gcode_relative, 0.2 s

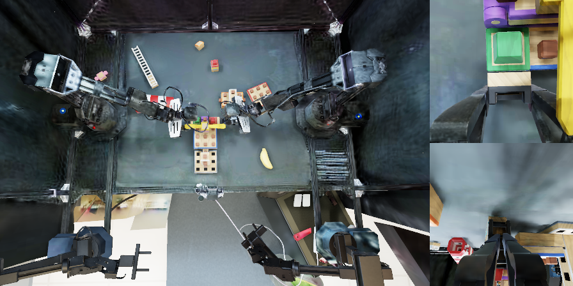R -37 -53 52, -13 71 -69, -98 -19 0, 3. L -37 96 42, 1 -49 -87, -100 -1 -1, 31. Camera -310 -5 1035, 19 -1 -98, -1 -100 1

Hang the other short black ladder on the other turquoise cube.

T1 G91 G1 X1.1 Y-5.2 Z-1.4 A-0.3 B0.3 C-0.4 S3.8
T2 G91 G1 X0.0 Y1.8 Z-1.9 A0.0 B0.0 C0.0 S19.4
